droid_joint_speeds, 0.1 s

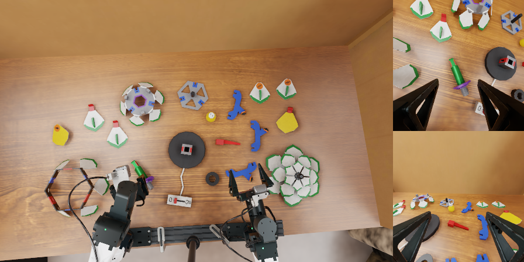R joints 8 4 1 0 -3 4, 240 -208 185, 98 18 -2, 18 -98 -7, 96. L joints -22 52 38 -46 -10 -32, 227 191 133, 53 -1 -85, 21 -97 14, 70. Camera 271 -28 1115, 12 -2 -99, -4 -100 1

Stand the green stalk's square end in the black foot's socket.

[0.00, 0.00, 0.00, 0.00, 0.00, 0.00, 0.00, 0.18, 0.94, 0.73, -0.78, 0.33, -0.40, 0.38]
